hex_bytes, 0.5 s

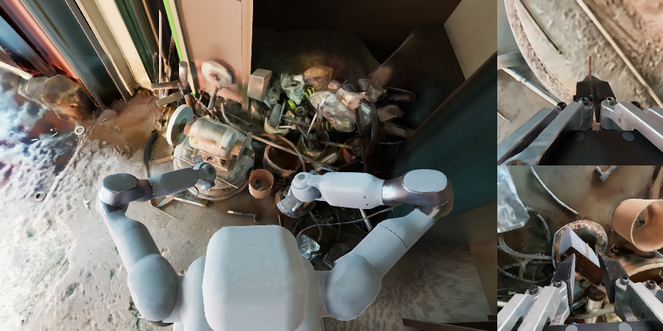R 197 1220 358, -3 99 13, -67 -12 73, 27. L -194 1354 503, -12 95 27, 92 1 38, 2. Camera 1503, 2 92 40, 100 -2 0

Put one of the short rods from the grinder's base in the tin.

800800800800800800BC664397A4A36FB836B6CFFF
